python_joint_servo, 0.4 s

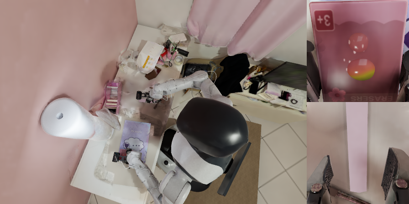R joints -24 -49 11 -92 -25 20 59, 483 -137 69, 36 19 -92, 53 -85 3, 61. L joints 99 -65 -84 -117 69 44 -70, 328 342 29, 37 20 -91, 48 -88 0, 90. Camera 202 148 1249, 17 -24 -96, -80 -60 0
right.servo_j([-0.427, -0.861, 0.195, -1.606, -0.442, 0.357, 1.023])
right.gripper.move(0.061)
left.servo_j([1.735, -1.131, -1.473, -2.037, 1.204, 0.764, -1.225])
left.gripper.move(0.090)

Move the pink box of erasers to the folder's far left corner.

right.servo_j([-0.428, -0.862, 0.195, -1.606, -0.443, 0.359, 1.023])
right.gripper.move(0.060)
left.servo_j([1.736, -1.137, -1.477, -2.037, 1.214, 0.756, -1.227])
left.gripper.move(0.072)
